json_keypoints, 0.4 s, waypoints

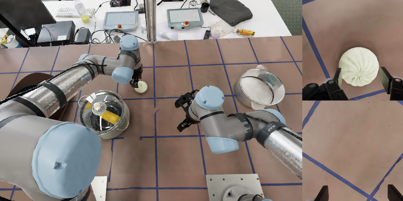R 358 -167 109, 0 0 -100, 58 -81 -1, 88. L 630 94 71, 0 0 -100, 95 -30 0, 61. Camera 182 -2 803, 40 3 -91, -2 -100 -4
{"right": {"points": [358.7, -167.4, 229.1, 326.9, -123.1, 109.5, 389.5, -210.6, 108.7]}, "left": {"points": [630.0, 94.3, 190.6, 668.6, 81.7, 70.7, 591.3, 106.3, 70.6]}}

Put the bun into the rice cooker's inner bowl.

{"right": {"points": [359.0, -167.4, 229.2, 327.1, -123.0, 109.5, 389.7, -210.6, 108.8]}, "left": {"points": [631.8, 99.4, 136.0, 682.8, 82.8, 16.0, 580.6, 115.5, 16.1]}}
